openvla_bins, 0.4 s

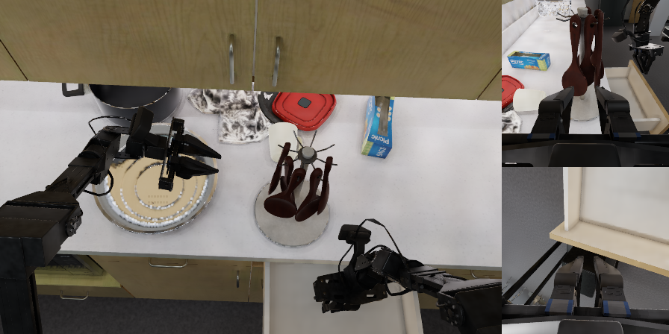R 165 297 904, -33 57 75, 93 9 34, 13. L -76 -9 882, 97 18 16, -9 87 -48, 29. Camera 1021, 2 -47 -88

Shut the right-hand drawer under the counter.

117 188 134 137 173 108 47 128 128 128 128 128 128 113
